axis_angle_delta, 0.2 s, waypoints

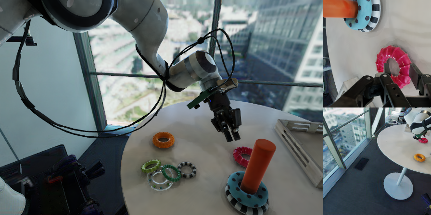R 679 -234 68, -19 -69 -70, 16 68 -71, 35. Camera 203 -437 432, 54 70 -47, 79 -61 0

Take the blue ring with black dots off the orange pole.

position: -5.3 -1.2 2.4; rotation: -1.00 -0.09 -0.03 2.7; gripper: 3.4
